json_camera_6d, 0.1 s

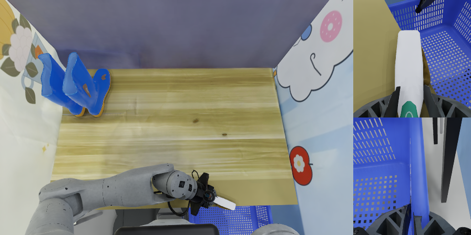R 378 460 831, -17 -39 91, 98 5 20, 2. L 149 316 776, 66 46 60, -34 89 -31, 26. Camera 856, 2 -33 -94
{"right": {"position": [0.378, 0.460, 0.831], "rotation": [0.129, -0.919, -0.372, 0.977, 0.055, 0.204], "gripper": 0.002}, "left": {"position": [0.149, 0.316, 0.776], "rotation": [0.673, -0.002, -0.740, -0.339, 0.888, -0.310], "gripper": 0.026}}

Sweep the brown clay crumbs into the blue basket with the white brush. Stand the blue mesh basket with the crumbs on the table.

{"right": {"position": [0.378, 0.460, 0.831], "rotation": [0.128, -0.919, -0.372, 0.978, 0.054, 0.204], "gripper": 0.000}, "left": {"position": [0.138, 0.337, 0.768], "rotation": [0.674, 0.013, -0.739, -0.358, 0.880, -0.311], "gripper": 0.000}}
